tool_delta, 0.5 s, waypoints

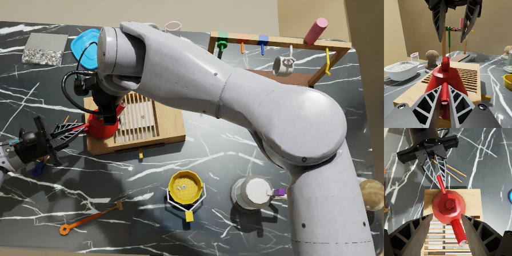R -198 664 256, -42 91 -6, -15 -1 99, 39. L -265 738 230, 86 14 50, 50 0 -86, 9. Camera 854, 4 95 30, 100 -4 0

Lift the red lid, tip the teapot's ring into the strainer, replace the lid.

R499503518500500502501 L500500500500500500491
